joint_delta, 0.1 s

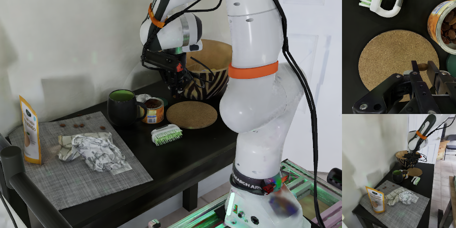R joints 9 15 -24 -133 8 149 57, 508 -146 98, 1 -3 -100, 98 21 1, 20. Camera -604 737 865, 68 -53 -51, -61 -79 0

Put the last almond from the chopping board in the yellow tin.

R518520513544501466553480
